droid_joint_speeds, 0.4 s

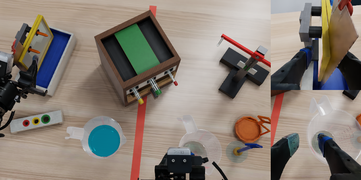R joints -30 11 -25 105 -5 -24 -24, 220 -97 88, 77 0 -63, 11 -98 14, 28. L joints -19 -45 47 52 -53 -9 -20, 394 273 102, 92 -18 -35, -19 -98 0, 28. Camera 132 -12 818, 28 4 -96, 13 -99 0

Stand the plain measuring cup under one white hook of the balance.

[0.05, -0.02, 0.02, -0.13, 0.05, 0.02, 0.09, 0.70, 0.00, 0.00, 0.00, 0.00, 0.00, 0.00, 0.00, 0.70]
